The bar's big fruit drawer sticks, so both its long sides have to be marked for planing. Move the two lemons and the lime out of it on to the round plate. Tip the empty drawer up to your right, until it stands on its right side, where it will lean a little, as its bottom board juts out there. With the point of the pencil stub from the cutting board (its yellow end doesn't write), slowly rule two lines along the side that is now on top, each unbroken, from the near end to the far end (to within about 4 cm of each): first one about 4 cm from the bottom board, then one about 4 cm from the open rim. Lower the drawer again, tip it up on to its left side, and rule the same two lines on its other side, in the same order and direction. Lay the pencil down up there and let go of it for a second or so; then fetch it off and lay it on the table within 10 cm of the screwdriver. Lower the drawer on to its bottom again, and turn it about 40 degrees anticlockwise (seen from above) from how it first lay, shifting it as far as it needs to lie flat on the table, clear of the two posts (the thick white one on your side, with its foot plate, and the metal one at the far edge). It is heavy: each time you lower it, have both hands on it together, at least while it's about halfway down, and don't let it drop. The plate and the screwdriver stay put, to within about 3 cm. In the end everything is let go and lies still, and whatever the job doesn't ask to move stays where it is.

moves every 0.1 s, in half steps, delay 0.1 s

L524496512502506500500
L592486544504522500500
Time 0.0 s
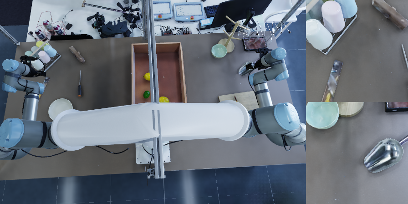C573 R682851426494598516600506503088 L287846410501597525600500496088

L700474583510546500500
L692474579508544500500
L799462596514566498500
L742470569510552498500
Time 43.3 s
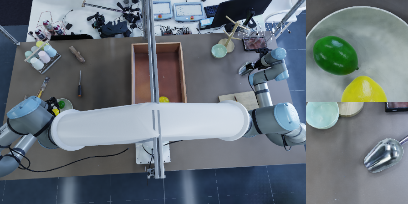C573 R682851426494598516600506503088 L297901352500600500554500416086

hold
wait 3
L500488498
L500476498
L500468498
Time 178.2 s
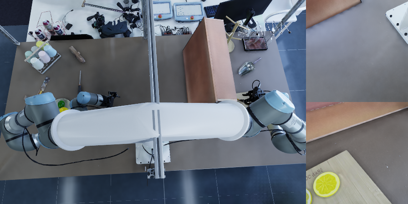C573 R673890383445579528546500589048 L438863362561578513480531407087

L706448501484494462500
L748420491478494454500
L784390480472494446500
L734404481478496456500
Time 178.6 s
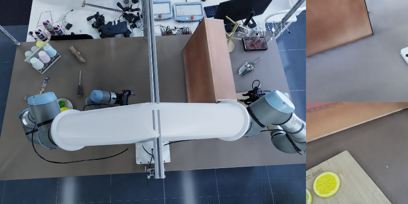C573 R673890383445579528546500589048 L467855363575566510488527404087

L758374469472496450500
L686404475480498464500
L708378465474500460500
L718356457470500458500
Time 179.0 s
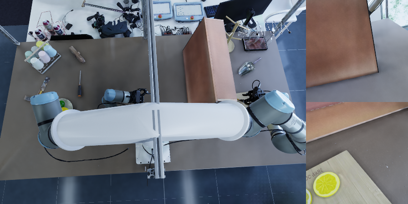C573 R673890383445579528546500589048 L497842360586550505494519402087

L674380463476500466500
L678366457474502464500
L662366457476502466500
L646372457476504470500
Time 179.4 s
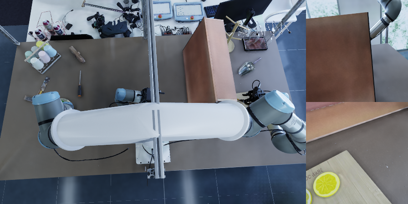C573 R673890383445579528546500589048 L520826355593536500496509400087

L616394465480502476500
L578428476486502484500
L546458486492502490500
L524480492496500496500
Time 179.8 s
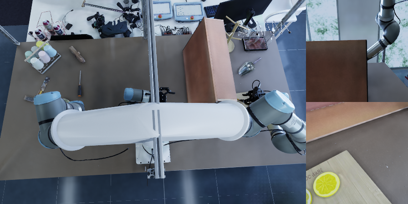C573 R673890383445579528546500589048 L535812351597526496496501400087

L510494496
L504500498
hold
hold
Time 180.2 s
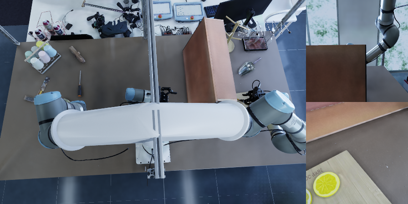C573 R673890383445579528546500589048 L537810350597524496496500400087

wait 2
R500498502
R496494506498504502500
R490488512498508506500
R482478518498514510500
R474470526498520516500
R466458534498524522500
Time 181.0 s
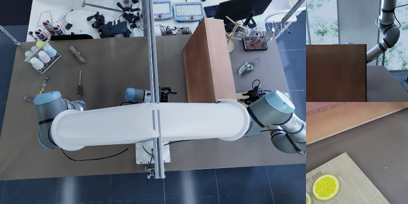C573 R672889384444578529548502588048 L537811350597525496496500400087

R460448540496528528500
R456440546496532534500
R450430548494534538500
R446422550492536544500
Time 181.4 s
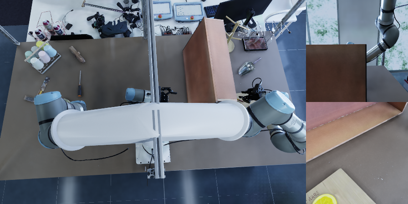C573 R667883389439571536559510580048 L537811350597525496496500400087

R444414548488536548500
R442406546486536552500
R442400544484534556500
R440396540482532560500
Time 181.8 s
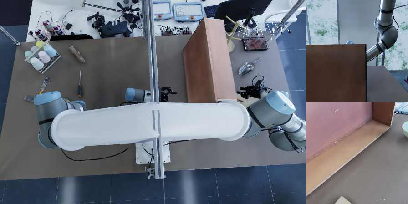C573 R661874394433562541566524571048 L537811350597524496496500400087

R442394536480530562500
R444392530478526564500
R446390524476522564500
R450392520474518564500
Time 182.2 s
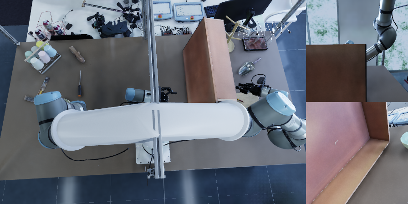C573 R654861398425547546566546559048 L537811350597524496496500400087

R454394514472514564500
R458398510472510560500
R462404504472508558500
R466410502474504554500
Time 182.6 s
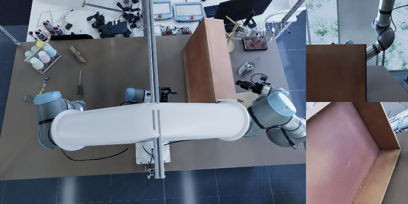C573 R649849400418532547555568549048 L537811350597524496496500400087

R472420498476502548500
R476428496478500542500
R480440496480498536500
R484452496484498528500
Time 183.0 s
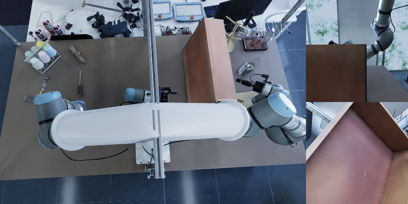C573 R645839400413520546540583540048 L537811350597524496496500400087

R490464496488498520500
R494478498494498514500
R496486500496500508500
R498492500
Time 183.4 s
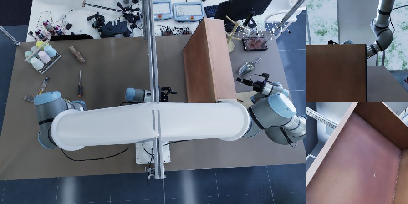C573 R644834399411514544531588535048 L537811350597524496496500400087

hold
hold
hold
hold
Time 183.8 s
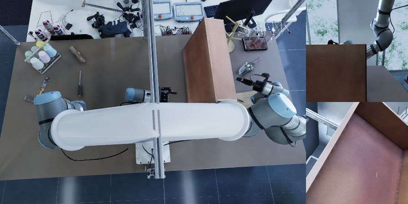C573 R644834400411513544530589535048 L537811350597525496496500400087

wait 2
R498498502500498502500
R490486506496498508500
R482470514488496518500
R470452522480494530500
R462434528474490540500
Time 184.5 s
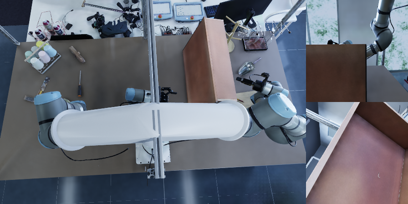C573 R643832400411511543527590533048 L537811350597525496496500400087

R456418530468486548500
R454408530462482554500
R452404528460478554500
R456406524458476554500
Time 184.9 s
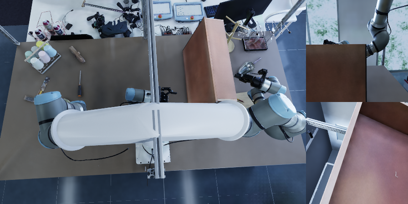C573 R638823403408499538508597522048 L537811350597525496496500400087

R460412520462474548500
R468424516466476540500
R476442510474480530500
R486462508484486520500
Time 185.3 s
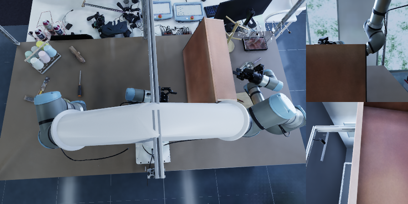C573 R633813406406485530486599505048 L537811350597525496496500400087

R492478504490492512500
R496488504496496506500
R498494502
hold
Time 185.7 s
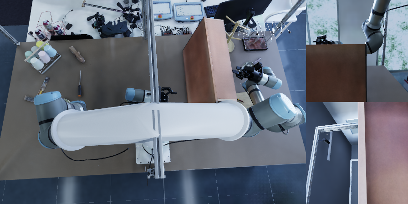C573 R631809406406481527480598499048 L537811350597525496496500400087

hold
hold
hold
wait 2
R490498504 L500500500500500500460
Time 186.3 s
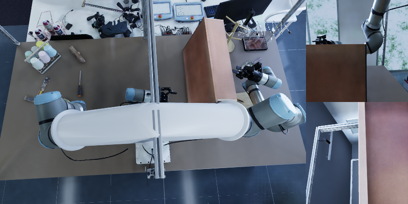C573 R631809406406480527479598499048 L537811350597525496496500400087

R478496508 L500500500500500500460
R474494508 L500500500500500500460
R466492510
R462490512 L500500500500500500460
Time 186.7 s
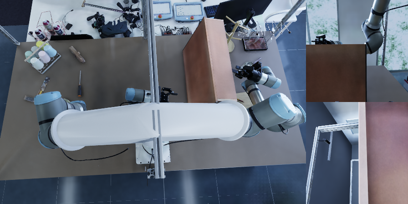C573 R629809407406480527479598499048 L537811350597525496496500400066

R458490512 L500500500500500500460
R454490514 L500500500500500500460
R456490512 L500500500500500500460
R454490512 L500500500500500500465
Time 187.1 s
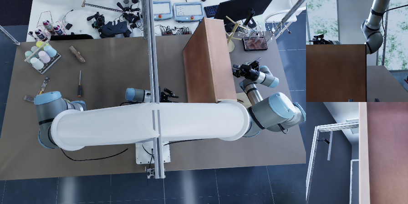C573 R625808408406480527480598499048 L537811350597525496496500400029

R454490512 L500500500500500500478
R460492510 L500500500500500500492
R470494508 L500500500500500500494
R480498504
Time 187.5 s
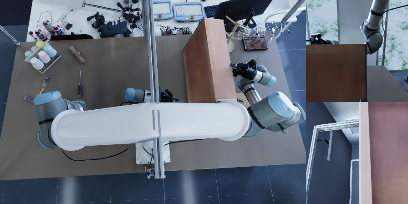C573 R620806410406480527480598499048 L537811350597525496496500400001

R488498502500500500460
R492500500500500500460
R496500500500500500460
hold
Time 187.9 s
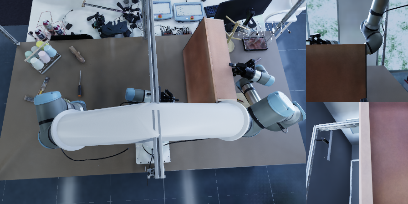C573 R618806410406480527480598499042 L537811350597525496496500400000

R498500498500500500465
R500500498500500500480
R500498498500500500484
R500498498500500500484
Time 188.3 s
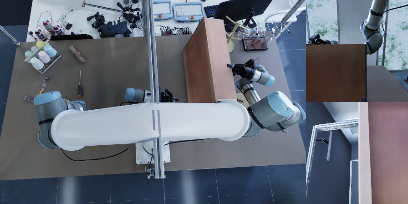C573 R618806410406481527480598499016 L537811350597525496496500400000

R500498498500500500484
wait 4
R496498500
R488496500500498498490
R478492498500498494490
R468488498500498492490
R462486498500500488490
R460484498500500488490
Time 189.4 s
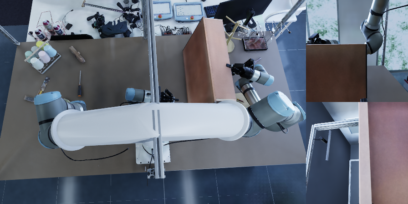C573 R615805410405483527482598499016 L537811350597525496496500400000

R456484498500500486490
R456484498500500486490
R454486498500500486490
R454486498500500486490
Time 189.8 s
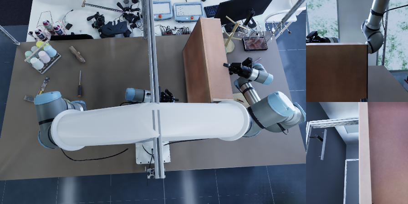C573 R610803410405487527486599499016 L537811350597525496496500400000

R454486498500500486490
R462490498500500488490
R462490498500500488490
R462492498500500488490
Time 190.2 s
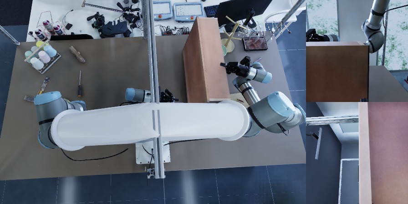C573 R605801410404492527491600499016 L537811350597525496496500400000

R460490498500500488490
R456490498500500488490
R454490498500500488490
R454490498500500488490
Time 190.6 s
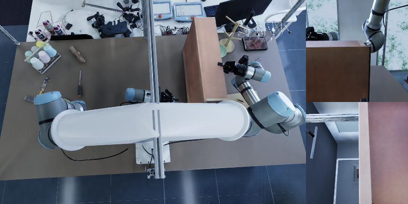C573 R600799410404496527496600500016 L537811350597525496496500400000

R462494498500500488490
R462494498500500488490
R460494498500500488490 L502500502
R458494498500500488490
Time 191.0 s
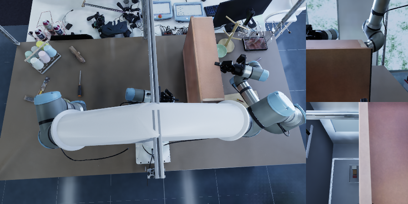C573 R594798409404501527501600500016 L537811350597525496496500400000

R458494498500498488490
R456494498500498488490 L502502502
R456496498500498488490
R452496498500500486490
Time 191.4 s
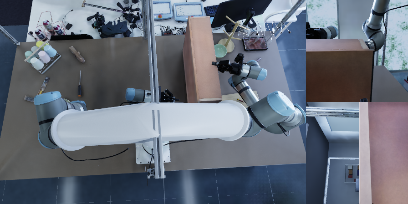C573 R590797409404505527505600500016 L537811350597525496496500400000

R452496498500500486490
R450496498500500486490
R452496498500500486490 L500500502
R456498498500500488490
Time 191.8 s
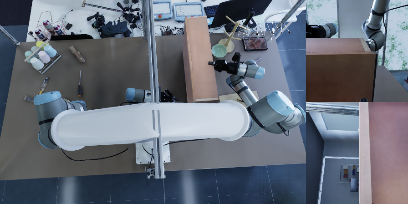C573 R583796409404510527511599501016 L537811350597525496496500400000

R454498498500500488490 L504500502
R454500496500500488490 L508500500
R452500496498500486490 L510500500
R452500496498498486490 L512500500
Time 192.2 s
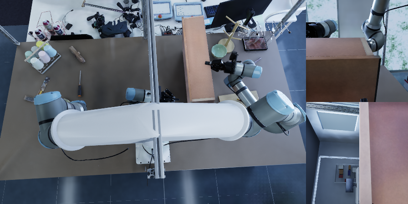C573 R578795409405514527515599501016 L537811351597524496496500400000

R452502496498498486490 L514500500
R452502496500498486490 L516500500
R450502496500498486490 L516500498
R458502498500500488490 L514500498
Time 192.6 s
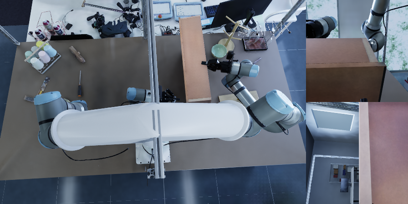C573 R573794408406519527520598501016 L539811351597524496496500400000

R458504498500500488490 L502502498
R458504498500500488490 L492506496
R456504498498500488490 L482510496
R454506496498498488490 L474512496
